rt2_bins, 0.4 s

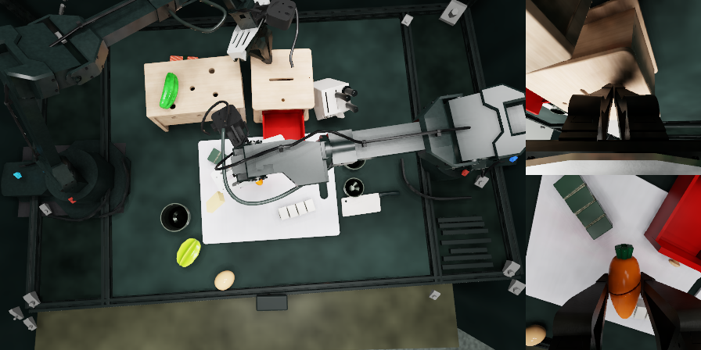R -18 38 126, 13 6 -99, 44 -90 0, 28. L 243 -15 109, -33 -44 -83, 89 -43 -13, 0. Camera -120 19 734, 14 -1 -99, -6 -100 0

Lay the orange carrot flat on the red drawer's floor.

0 159 100 130 127 128 84 145 128 128 128 128 127 127 255
